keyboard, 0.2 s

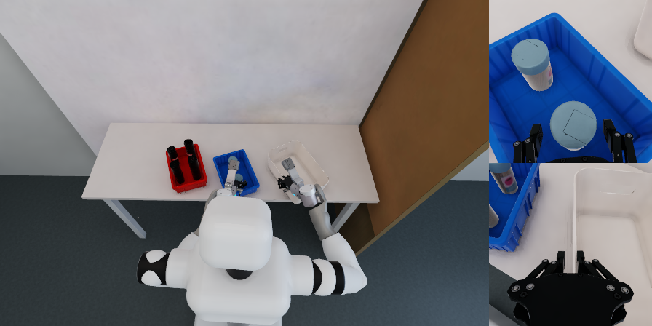R 176 1130 672, -29 65 70, 88 -10 46, 15. L -40 1157 683, 18 64 75, 97 0 -23, 68. Camera 1236, 0 83 56, 100 0 0

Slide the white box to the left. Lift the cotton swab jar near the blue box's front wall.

R> s1 x15 L> d2 f5 w5 x34
